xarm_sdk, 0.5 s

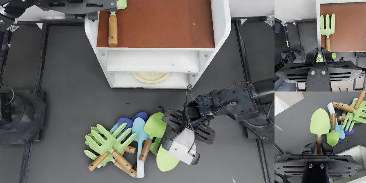R -87 -116 117, -21 15 -97, 48 88 3, 19. L 152 119 397, 34 1 -94, -2 -100 -2, 11. Camera -160 3 791, 31 2 -95, -1 -100 -2
right.set_servo_cartesian([-87.0, -116.0, 117.0, 178.1, -14.5, 151.9])
right.set_gripper_position(259)
left.set_servo_cartesian([151.8, 119.2, 396.6, -178.5, -19.7, -1.9])
left.set_gripper_position(149)

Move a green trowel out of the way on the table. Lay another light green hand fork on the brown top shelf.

right.set_servo_cartesian([-83.7, -155.1, 58.8, 179.6, -13.3, 155.4])
right.set_gripper_position(0)
left.set_servo_cartesian([151.9, 119.1, 396.4, -178.5, -19.8, -2.0])
left.set_gripper_position(0)
